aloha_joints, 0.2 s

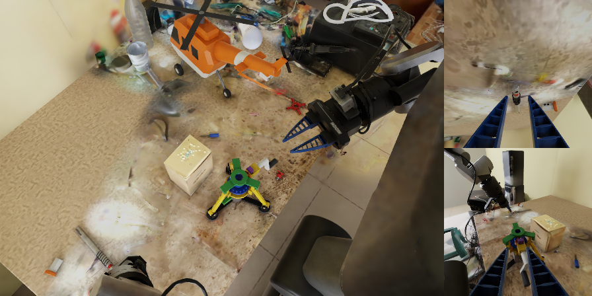R joints 32 -62 23 -120 23 -30 -47, 198 -122 201, 48 84 -26, 87 -50 0, 26. L joints -31 64 -65 -101 -163 -45 24, 394 318 41, 49 5 -87, 10 99 12, 30. Camera 156 215 733, 27 -40 -88, -82 -57 0
[-0.536, 1.116, -1.142, -1.764, -2.844, -0.791, 0.417, 0.29, 0.550, -1.090, 0.396, -2.092, 0.405, -0.532, -0.828, 0.26]

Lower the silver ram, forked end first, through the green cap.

[-0.562, 1.043, -1.159, -1.671, -2.861, -0.791, 0.438, 0.28, 0.550, -1.090, 0.395, -2.092, 0.405, -0.532, -0.828, 0.27]
